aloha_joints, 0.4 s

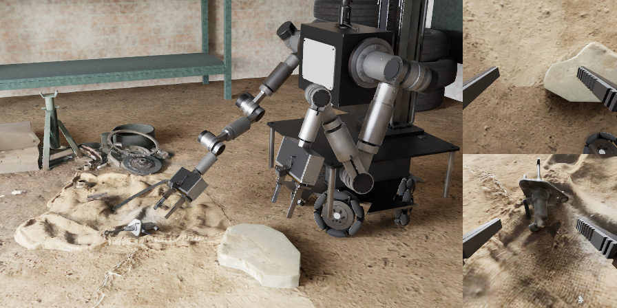R joints 135 -90 -134 -41 6 29 35, 617 -120 22, 77 20 -60, 20 -98 -7, 92. L joints -110 -87 105 -134 -5 134 -18, 397 405 243, 32 -1 -95, 0 -100 1, 92. Camera 976 1621 881, -32 -88 -34, -94 34 0
[-1.915, -1.518, 1.826, -2.336, -0.081, 2.335, -0.308, 1.00, 2.352, -1.577, -2.346, -0.720, 0.105, 0.503, 0.612, 1.00]

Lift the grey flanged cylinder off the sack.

[-1.915, -1.518, 1.826, -2.336, -0.081, 2.335, -0.308, 1.00, 2.372, -1.586, -2.358, -0.701, 0.094, 0.506, 0.630, 1.00]
